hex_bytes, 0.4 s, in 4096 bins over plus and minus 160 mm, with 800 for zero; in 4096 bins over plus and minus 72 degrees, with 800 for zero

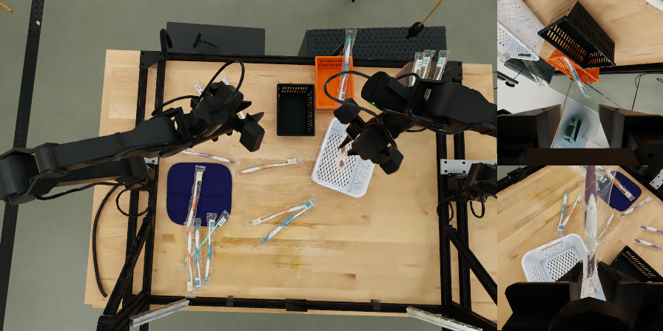R 235 685 108, -47 83 -30, -68 -12 73, 18. L 14 679 203, 73 54 43, -65 34 68, 42. Camera 873, 0 100 10, 100 0 0

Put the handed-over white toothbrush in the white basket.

7254BD929984638614FFF98AB5482360A9B353E77D
